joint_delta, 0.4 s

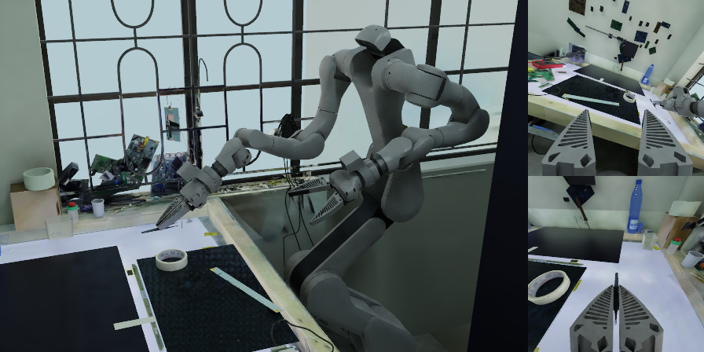R joints -54 5 -17 -96 10 -58 -16, 708 -36 46, 79 13 -60, 16 -99 0, 8. L joints 141 -17 -10 -166 -17 31 -11, 353 257 173, 92 -1 -38, 12 -94 32, 119. Camera 955 1633 814, -31 -89 -34, -94 33 0

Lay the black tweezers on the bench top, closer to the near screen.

R487514489520493530485492 L500500500500500500500499
